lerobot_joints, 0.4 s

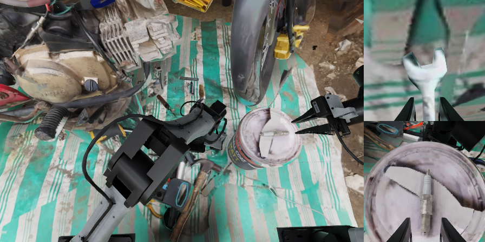R joints -10 101 80 -82 -43 -112, 293 -246 275, -4 70 -71, 100 9 4, 27. L joints -43 146 102 -51 -3 54, 323 18 17, -3 10 -99, -99 13 5, 23. Camera 133 76 715, 39 -2 -92, -3 -100 1
{"right_j1.pos": -10.1, "right_j2.pos": 101.3, "right_j3.pos": 80.4, "right_j4.pos": -82.3, "right_j5.pos": -43.3, "right_j6.pos": -111.8, "right_grip.pos": 28, "left_j1.pos": -43.1, "left_j2.pos": 146.1, "left_j3.pos": 102.2, "left_j4.pos": -51.1, "left_j5.pos": -2.8, "left_j6.pos": 54.2, "left_grip.pos": 24}

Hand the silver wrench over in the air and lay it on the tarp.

{"right_j1.pos": -6.9, "right_j2.pos": 95.6, "right_j3.pos": 75.1, "right_j4.pos": -74.4, "right_j5.pos": -43.1, "right_j6.pos": -100.2, "right_grip.pos": 28, "left_j1.pos": -41.1, "left_j2.pos": 141.9, "left_j3.pos": 107.6, "left_j4.pos": -59.3, "left_j5.pos": -3.8, "left_j6.pos": 51.3, "left_grip.pos": 0}
